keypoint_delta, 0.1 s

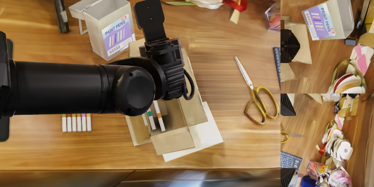R 628 593 292, -34 59 73, 89 -3 45, 108. L 215 742 404, 10 85 51, 93 -25 25, 0. Camera 863, 23 90 36, 97 -25 0

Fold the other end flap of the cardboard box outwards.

L507487487489510486489508486
